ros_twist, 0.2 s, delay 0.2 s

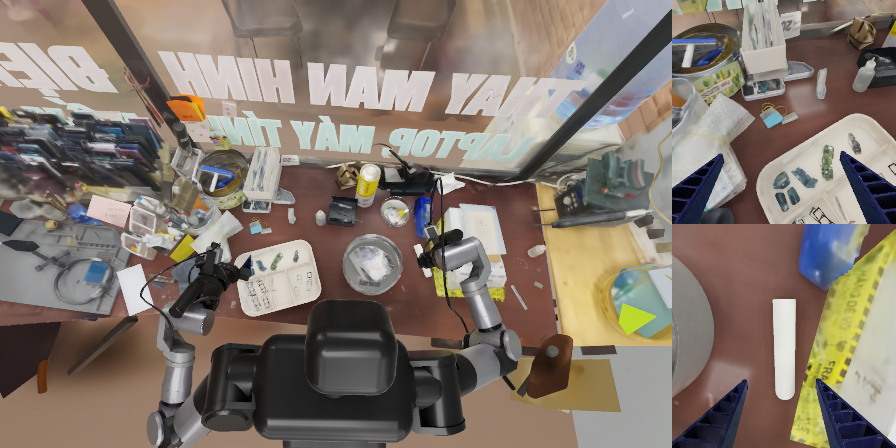R 372 -335 90, 24 8 -97, 31 -95 0, 61. L 347 324 212, 80 -21 -57, -24 -97 2, 103. Camera 68 7 1322, 33 -1 -94, 2 -100 1

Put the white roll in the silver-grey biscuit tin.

right_twist: {linear: {x: -0.002, y: 0.001, z: 0.001}, angular: {x: 0.00, y: 0.00, z: 0.00}}
right_gripper: {position: 0.059}
left_twist: {linear: {x: 0.000, y: 0.000, z: 0.000}, angular: {x: 0.00, y: 0.00, z: 0.00}}
left_gripper: {position: 0.103}
